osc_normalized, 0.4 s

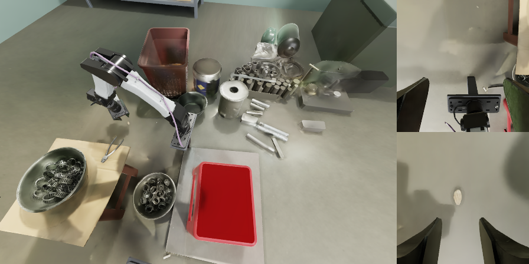R 437 -374 78, 28 -30 -91, -73 -69 0, 43. L 270 351 510, 46 -1 -89, 0 -100 1, 87. Camera -150 0 811, 11 -46 -88, -97 -24 0

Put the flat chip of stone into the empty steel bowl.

[0.040, -0.005, -0.110, -0.006, -0.025, -0.036, 0.03, 0.000, 0.000, 0.000, 0.000, 0.000, 0.000, -1.00]
